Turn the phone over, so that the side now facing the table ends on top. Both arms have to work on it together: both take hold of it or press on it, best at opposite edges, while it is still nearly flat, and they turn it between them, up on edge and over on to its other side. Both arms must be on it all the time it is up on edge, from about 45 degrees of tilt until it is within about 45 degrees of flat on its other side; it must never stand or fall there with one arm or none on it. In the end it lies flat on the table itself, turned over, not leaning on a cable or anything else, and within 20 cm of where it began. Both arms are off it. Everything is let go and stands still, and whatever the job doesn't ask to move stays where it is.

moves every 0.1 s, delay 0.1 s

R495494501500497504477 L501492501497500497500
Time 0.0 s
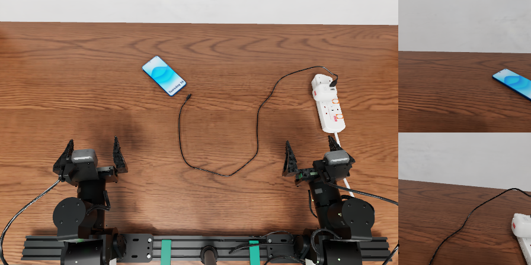C570 R565644299491507599599493509095 L436643299488508599599509512094

R490489503499495507477 L501484503494499494500
R482478506499491514489 L502467509491498489500
R475465507500487518500 L503451515491497485500
R470454509501485522500 L503449525490495483500
R468453510500483523500 L503452532489493483500
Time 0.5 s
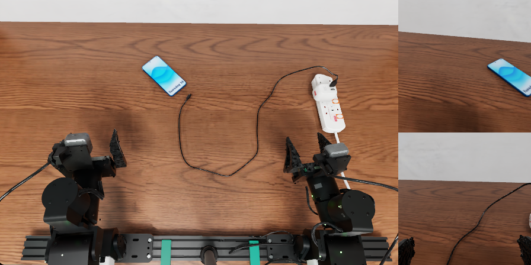C570 R561642301484510598599506516073 L437637302489526596599501512094

R470460510498484522500 L504461537490492485500
R472463509498485520500 L504467539492492486500
R474466508499486518500 L503472536494492488500
R475466509499487517500 L504477537494492490500
R474467510498487516500 L506481539495492491500
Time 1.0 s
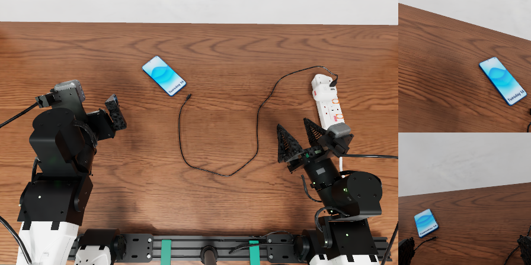C570 R552633307466509594590530530073 L440628318488548587597488520094

R475468510498487516500 L506482539495492492500
R475468511498487515500 L506488539495491492500
R475470512497487515500 L507491540495491493500
R475470512497487515500 L508494540496492493500
R474471512496487515500 L509499539496492494500
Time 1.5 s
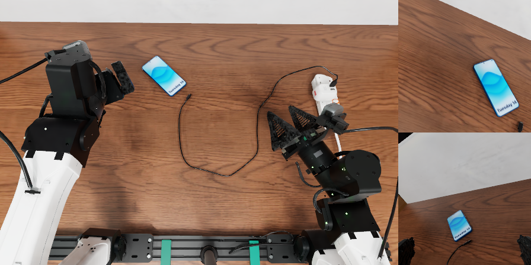C570 R544628312452509587579549538073 L443627335486561578594483530094

R474472512496487515500 L510501539496492495500
R474473512496487514500 L510503538496492496500
R474477513495488514500 L510507537496492496500
R473476513496487514500 L511510536496492497500
R474477513495487514500 L511510535497492497500
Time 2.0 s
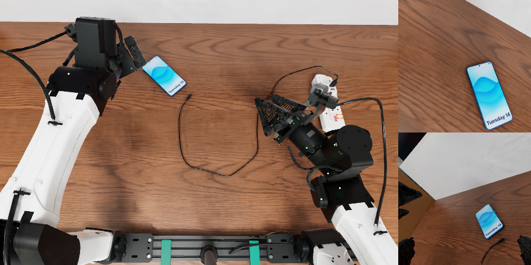C570 R536625319440509579564565541073 L447634350484570569590482540094

R474480513494487513500 L512514534497492497500
R473482513494487513500 L512516533497492498500
R473483513494487512500 L512518531497493498500
R473486513493487512500 L512521530496493499500
R472487513493487512500 L512523528496492499500
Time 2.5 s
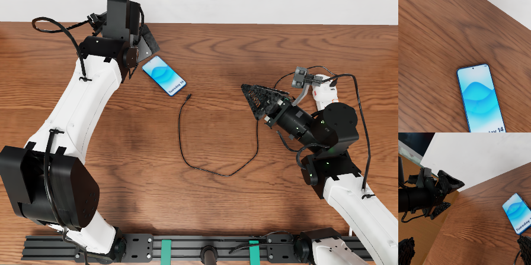C570 R527625325428508569547579540073 L452644363481577561586484548094

R473488512492487512500 L512523528497492499500
R473492512491487511500 L513526525498493500500
R472493512491486511500 L512528524498493500500
R472494511492487510500 L512528521497493501500
R472497510491487510500 L512530520497493501500
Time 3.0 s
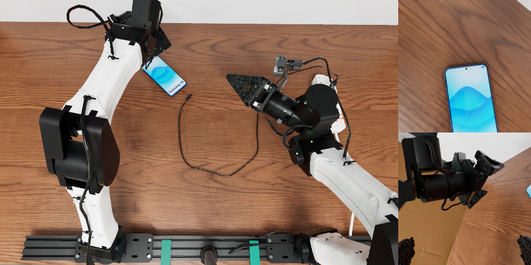C570 R518628331419506558531589533073 L457658372478582552583487555094

R472498509491487509500 L512531519498493501500
R474499509491487509500 L511529517498493501500
R480496506494490507500 L507520512499494501500
R483495504496491506500 L506516510500495501500
R484494503497492505500 L505512508501495502500
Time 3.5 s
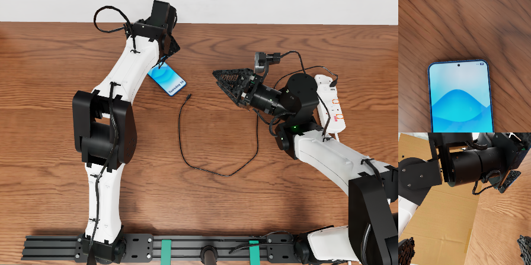C570 R510633335412506547518596523073 L462671377474586545579492561094

R484495504497492504500 L506512508501496502500
R485496503498493504500 L505514506500497502500
R487494503499494504500 L504512505500497502500
R488493503500494503500 L503509505500497502500
R489492503500495503500 L503507506501497502500
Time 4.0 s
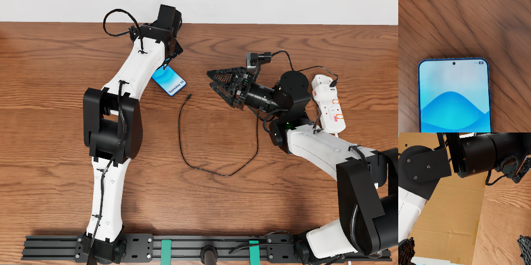C570 R506636336409505541513598517073 L463677379472586543577493563094

R489491503501495503500 L504507506
R489492503501495503500 L504508505501498502500
R490492503501495502500 L504507505
R491491502502496502500 L503504505
R492490502503497502500 L502501504
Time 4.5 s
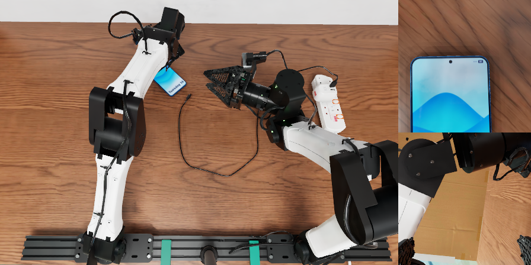C570 R504637337408505538511598514073 L464680379471586542576494564094

R493490502503497502500 L501499504
R494490502503497501500 L501499504
R494490502503497501500 L501499504
R494489502504498501500 L501499504
R495490502503498501500 L501499504
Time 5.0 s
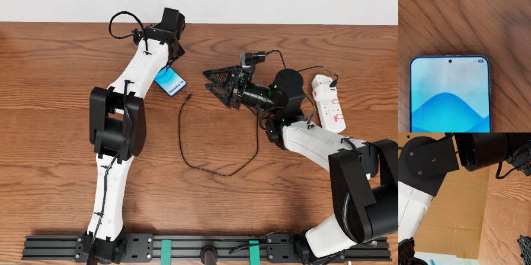C570 R504637336407504537510599514073 L464681379471586542576494564094

R495490502503498501500 L501499504
R495490502503498501500 L501499504
R495490502503498501500 L501500502
R495490502503498501500
R495492502503498501500
R496496501
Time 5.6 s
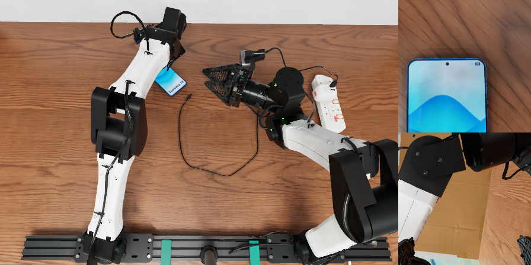C570 R503635337407503537509598515073 L464680380470585543576494565094

R498498500
hold
R499498500
R499498500
R499498500
R499498500
R499498500
hold
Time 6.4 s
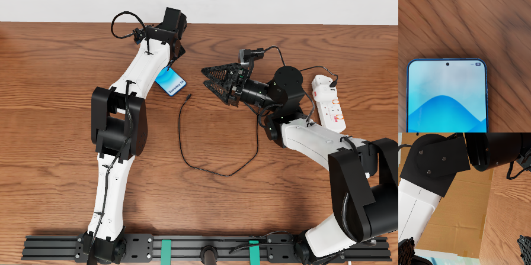C570 R503635337407503536509598516073 L464680380470585543576495565094

hold
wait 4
L500503500499499500500
L500506499498497500500
L499508498498497500500
L499510498498498500500
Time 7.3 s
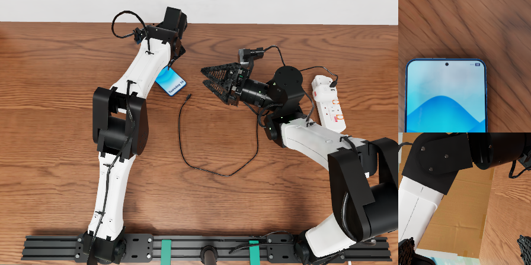C570 R503634337407502536509598517073 L464681380469586541575495566094

L499509497
L499508498498499501500
L498508497
L498511497497499501500
L498510496
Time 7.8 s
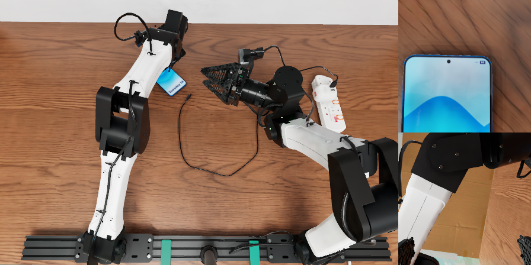C570 R503634337407502536509598517073 L464684380468586540574496567094

L499510496
L498509496498500501500
L498510496
L498513495497500501500
L498516494496500501500
L498516494496500501500
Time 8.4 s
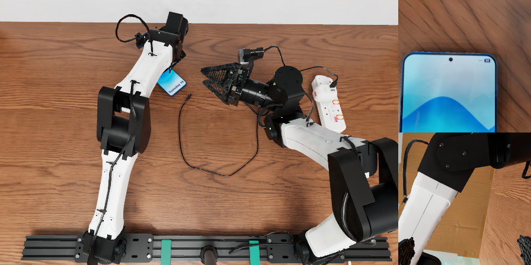C570 R503634337407502536509598517073 L464686380468587538574498568094

L498515494496500501500
L498513495497500501500
L498511495497500501500
L498512495497500501500
L498513495497500501500
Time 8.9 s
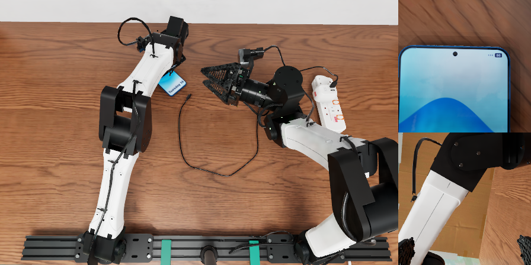C570 R503634337407502536509598517073 L464690379467587536574500568094

L498513494497500501500
L498513494497500501500
L498513494496500501500
L498515494496500501500
L497518493496500501500
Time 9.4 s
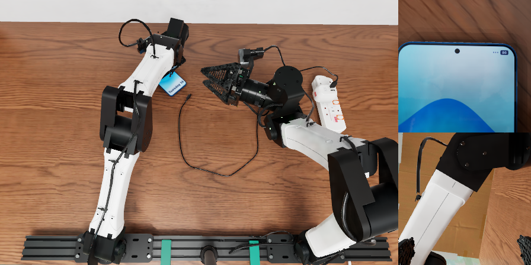C570 R503634337407502536509598517073 L464692379467588535574501568094

L497521491495500501500
L497522490494500501500
L496525490494500501500
L496528489493500501500
L500500500500500500500
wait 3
L500501499500500500460
L500501499500500500460
L500501499499500500460
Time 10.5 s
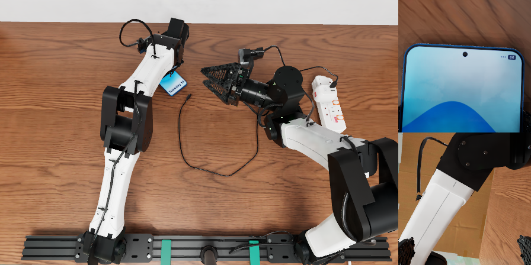C570 R503634337407502536509598517073 L464692379466587535573501568075

L500502499499500500460
L500501499500500500460
R499501501 L500486500501501499490
R498501501 L501472500502502499490
R497502501 L501458501503503499490
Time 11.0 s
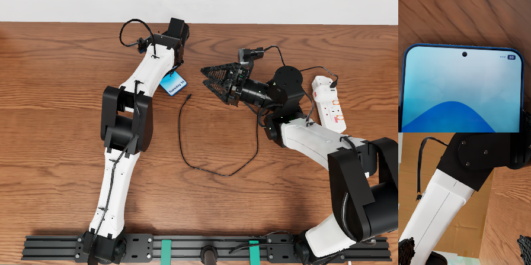C570 R502634337407502536509598517073 L464692379466587535573501568075

R496503501499500500500 L502443502505508498490
R494505502498500500500 L503429504508514498490
R494505502 L503423505509517497490
R491507503497499501500 L502419502509521498490
R489508504497499501500 L500424497507524499490
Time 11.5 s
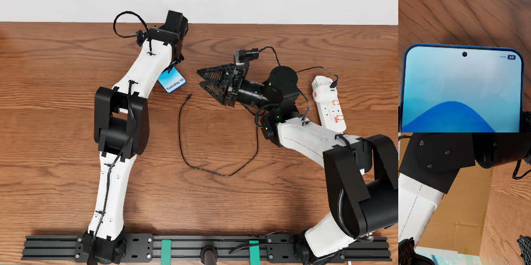C570 R500636337406502534508598516073 L465681378471587539581501559075

R491507504497499501500 L496444495504519499490
R490507503497499500500 L493447494503520500490
R489507504497499501500 L492448491503522500490
R486508504496499501500 L493441487504526500490
R485511505495499501500 L494433486505528500490
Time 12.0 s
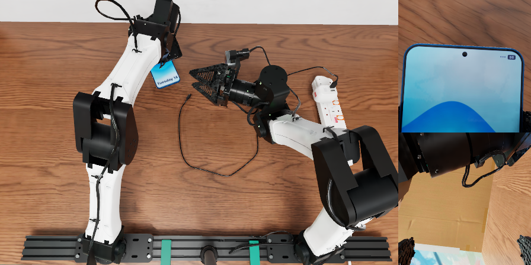C570 R495638338405502530506599513073 L466668375481587545593501536075

R485510505495499501500 L495429485506529499490
R485509506495499501500 L495432481506529500490
R485508506495499501500 L495438475504530500490
R484508507495499501500 L495441473503530500490
R484508506495499501500 L497447476504527500490
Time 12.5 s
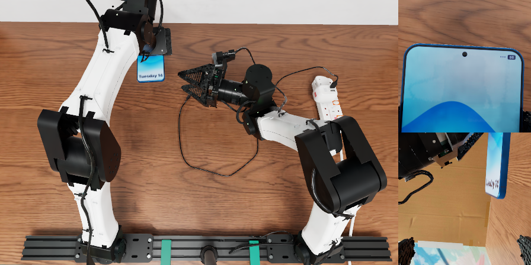C570 R488642339403503525505600508073 L464650370497587549600501504075

R484508506494499501500 L498452480505523499490
R484507506494499501500 L500460487506516498490
R484506507494499501500 L500466491506510498490
R487506506494499501500 L499476496505506498490
R491506505494500501500 L498483497503503498490
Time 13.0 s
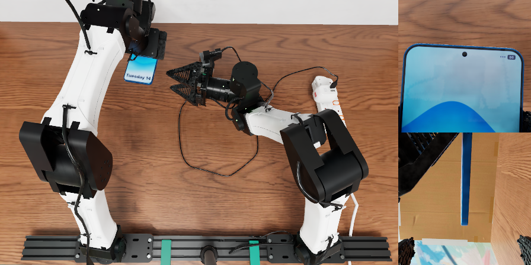C570 R480644340402502520502600503073 L464644365505588547599503484075

R495506504495500500500 L497487498502502497490
R496504503496500500500 L497491499502502497490
R497503503497500500500 L497493500502502497490
R497504502497501499500 L497496500501502498490
R497506502497501499500 L496499500
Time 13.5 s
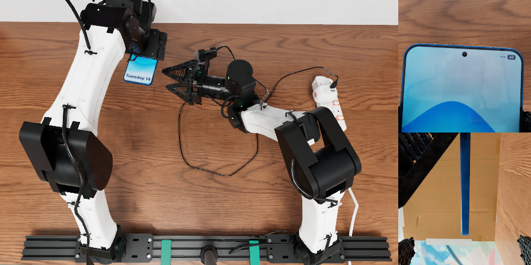C570 R478644341402501519501600500073 L464644365506588547598502483075

R497505502497500499500 L496502501500501498490
R497505503 L496505501499501498490
R498505503497501500500 L496505501
R499506502497501499500 L496502500
R499506501 L496497500
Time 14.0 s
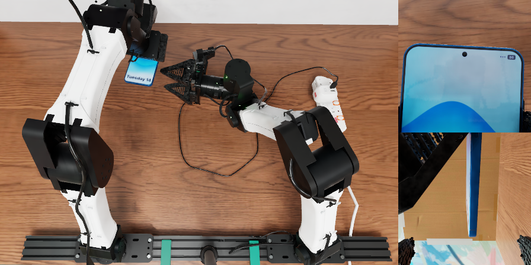C570 R477644341402501518501600499073 L464647365506589545598503482075

R500504501 L496495500
R500504501 L496495500
R500504502 L496495500
R500504502 L496495500
R500504502 L496495500
R500504502 L496495500
R500504501 L496495500
R500504501 L496495500
R500503501 L497495499
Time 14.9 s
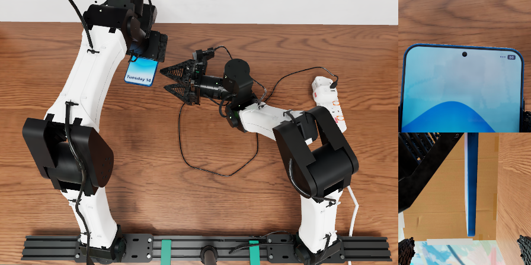C570 R477645341402502518501600498073 L464647365506589545598502482075

R500503501 L499496499
R501503501 L501496498
R500503501 L501496498
R500503501 L500496498
R501503501 L500496498
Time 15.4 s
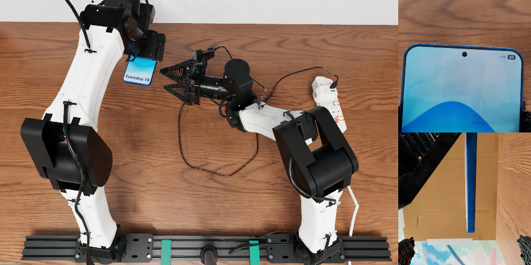C570 R477645341402502518501600498073 L463647365507589545598501482075

R501503501 L500496498
R501503501 L500496498
R501503501 L500495498
R501503501 L500495498
R501503501 L500494499
R500502501 L500494499
R501502501 L500494499
L500494499
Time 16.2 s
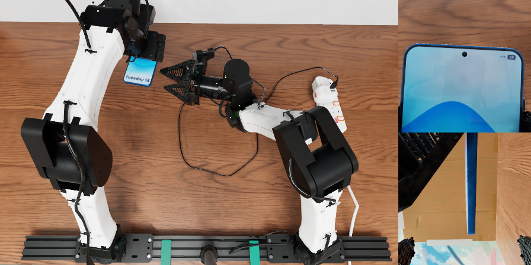C570 R477645341402502519502600497073 L463647365508589545598501482075

L500494499
L500494499
L500493499
L500493499
L500493499
R492503501 L500495499
R483506503499500501500 L500497500
R474505504 L500496499
R470502504 L500494499
R469497506 L500493499
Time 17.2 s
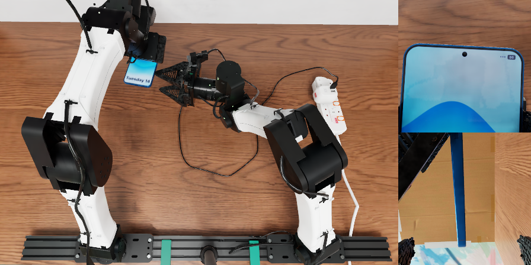C570 R471649342402503518502600495073 L463649365508589544598501482075

R470495507 L500492499
R477495506 L500492499
R484495505 L500492499
R491495504500501501460 L500492500
R496494504500501501460 L501492499
